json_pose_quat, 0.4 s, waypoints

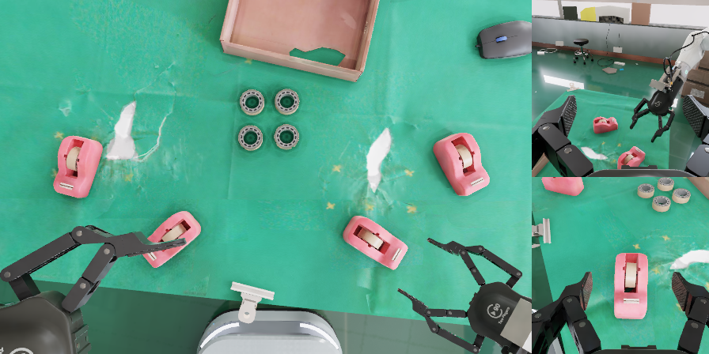R 355 -210 112, 42 73 -53, 87 -50 0, 81. L 368 48 425, 18 -98 -8, -98 -18 2, 100. Camera 451 2 709, 5 1 -100, 1 -100 -1
{"right": {"position": [0.355, -0.210, 0.112], "rotation": [0.242, -0.756, -0.440, -0.419], "gripper": 0.081}, "left": {"position": [0.368, 0.048, 0.425], "rotation": [0.438, 0.569, -0.465, 0.517], "gripper": 0.100}}

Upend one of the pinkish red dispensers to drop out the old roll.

{"right": {"position": [0.351, -0.222, 0.082], "rotation": [0.228, -0.771, -0.429, -0.411]}}
